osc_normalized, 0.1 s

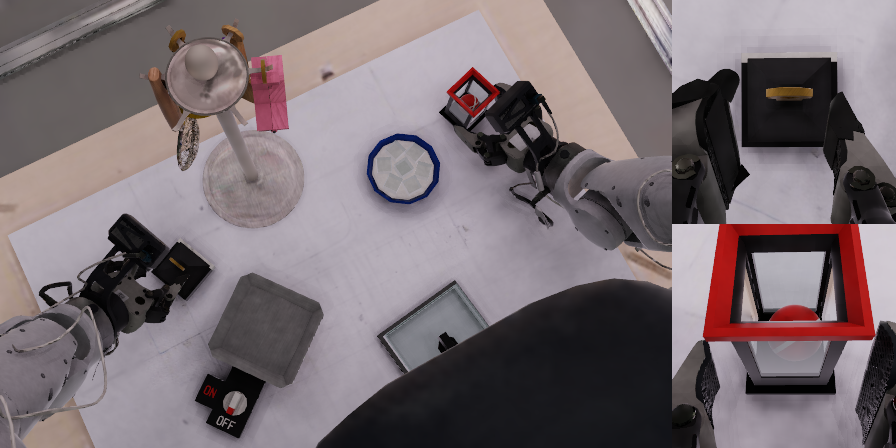R 466 -328 38, 88 29 -38, 31 -95 0, 74. L 449 162 65, 30 -64 -71, -91 -42 -1, 39. Camera 195 35 1134, 19 -10 -98, -45 -89 0

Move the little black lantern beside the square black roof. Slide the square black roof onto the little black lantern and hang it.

[0.019, 0.002, -0.007, 0.000, 0.000, 0.000, -0.25, 0.009, -0.010, -0.014, 0.000, 0.000, 0.000, 0.34]
